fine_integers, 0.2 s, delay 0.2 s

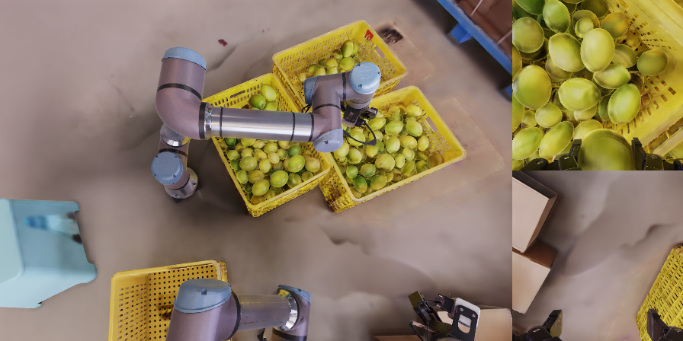R 376 -440 429, 48 2 -87, 0 100 2, 88. L 673 122 321, 34 2 -94, -46 88 -15, 55. Camera 89 -85 1158, 19 27 -95, 82 -57 0
37640,-43969,42912,109,26359,307,8758,67282,12219,32081,-6991,27104,-925,5467

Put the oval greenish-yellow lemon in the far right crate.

37640,-43969,42913,110,26359,307,8760,72680,5058,28239,-6764,27285,-900,1403
